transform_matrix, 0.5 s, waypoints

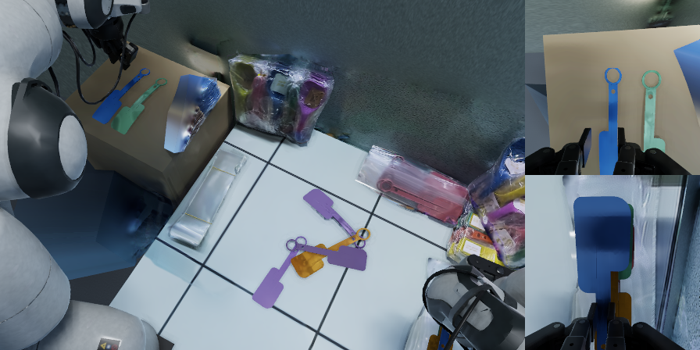R 356 -362 68, -5 4 -100, 2 -100 -4, 15. L 559 588 250, 5 13 -99, -8 -99 -14, 32. Camera 84 -38 954, 43 20 -88, 43 -90 0
right matrix: 0.999 0.022 -0.049 0.356 0.024 -0.999 0.040 -0.362 -0.048 -0.041 -0.998 0.068; gripper: 0.015
left matrix: 0.995 -0.081 0.050 0.559 -0.087 -0.987 0.132 0.588 0.039 -0.136 -0.990 0.250; gripper: 0.032

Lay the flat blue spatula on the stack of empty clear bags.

right matrix: 0.999 0.027 -0.032 0.353 0.028 -0.999 0.031 -0.371 -0.031 -0.032 -0.999 0.043; gripper: 0.000
left matrix: 0.996 -0.080 0.050 0.559 -0.086 -0.987 0.132 0.588 0.039 -0.136 -0.990 0.250
